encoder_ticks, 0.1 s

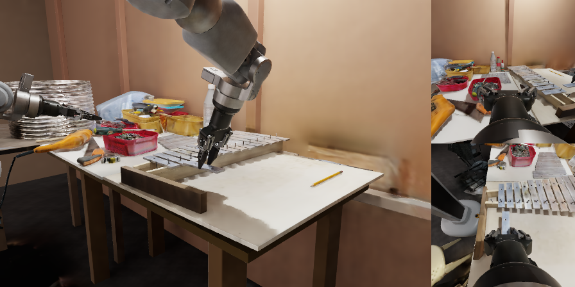R joints 3 39 -58 77 21 -12 -65, 501 -227 83, -2 43 -90, 100 4 0, 29. L joints 109 -74 -34 -128 -15 14 -2, 423 225 169, 95 -13 -27, -13 -99 -1, 102. Camera -57 -851 334, 67 70 -23, 72 -69 0
2081,2487,1390,2921,2286,1911,1306,29,3284,1210,1660,589,1878,2202,2027,102

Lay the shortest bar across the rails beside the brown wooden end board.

2087,2488,1395,3011,2294,1831,1330,16,3284,1210,1660,589,1878,2202,2027,102
